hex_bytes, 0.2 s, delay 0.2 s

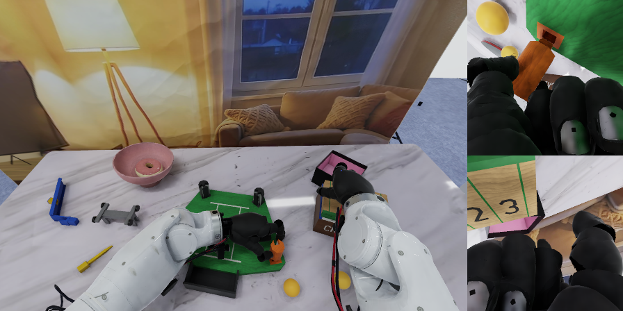R 247 454 346, -32 80 51, -81 5 -58, 43, tips -63 -105 192, -52 -159 205, -50 -116 104, -25 -109 113, -14 -106 107. L 94 548 230, 70 50 -50, 58 0 81, 29, tips -21 117 209, -9 145 208, -23 116 122, -2 110 119, 11 106 111. Camera 619, -1 69 72, 100 2 0

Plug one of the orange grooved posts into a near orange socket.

8008008008008008008308008008008008008008008008008008008008008008008308058227FD7F6807FFF800800800800800800800800800800800800800800800
